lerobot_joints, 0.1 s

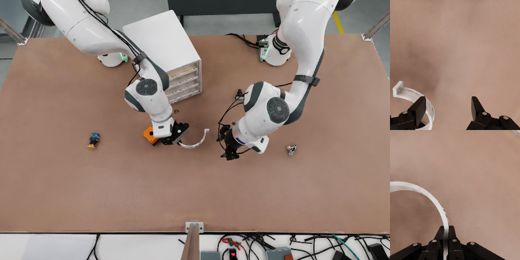R joints 17 37 23 -97 -23 149 4, 598 -65 125, 24 20 -95, 74 -68 4, 8. L joints -29 34 0 -88 -19 132 -119, 643 129 184, 7 -31 -95, 98 21 0, 68. Camera 828 30 933, -34 -2 -94, 0 100 -2
{"right_j1.pos": 16.7, "right_j2.pos": 36.7, "right_j3.pos": 22.7, "right_j4.pos": -97.4, "right_j5.pos": -23.5, "right_j6.pos": 149.0, "right_j7.pos": 3.9, "right_grip.pos": 9, "left_j1.pos": -29.1, "left_j2.pos": 33.6, "left_j3.pos": -0.2, "left_j4.pos": -88.2, "left_j5.pos": -18.8, "left_j6.pos": 132.3, "left_j7.pos": -118.6, "left_grip.pos": 76}

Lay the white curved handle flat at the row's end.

{"right_j1.pos": 4.1, "right_j2.pos": 44.5, "right_j3.pos": 35.3, "right_j4.pos": -93.7, "right_j5.pos": -20.0, "right_j6.pos": 146.6, "right_j7.pos": -29.2, "right_grip.pos": 0, "left_j1.pos": -23.2, "left_j2.pos": 28.0, "left_j3.pos": 0.2, "left_j4.pos": -98.2, "left_j5.pos": -17.0, "left_j6.pos": 130.1, "left_j7.pos": -101.7, "left_grip.pos": 97}
